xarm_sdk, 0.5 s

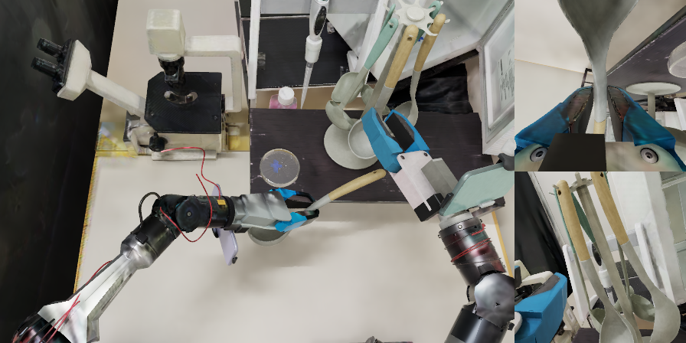R 363 -235 473, 96 27 0, 25 -91 -33, 41. L 297 -147 231, 19 -78 -59, 95 30 -9, 16. Camera -2 3 1046, 43 -5 -90, -4 -100 3
right.set_servo_cartesian([363.3, -235.4, 472.7, -90.4, -70.6, -73.9])
right.set_gripper_position(245)
left.set_servo_cartesian([297.5, -147.1, 230.7, -171.4, 53.0, 114.5])
left.set_gripper_position(98)

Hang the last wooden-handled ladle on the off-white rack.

right.set_servo_cartesian([345.1, -186.5, 443.7, -94.0, -55.6, -61.5])
right.set_gripper_position(252)
left.set_servo_cartesian([325.4, -116.4, 316.6, -132.6, 56.7, 156.6])
left.set_gripper_position(0)
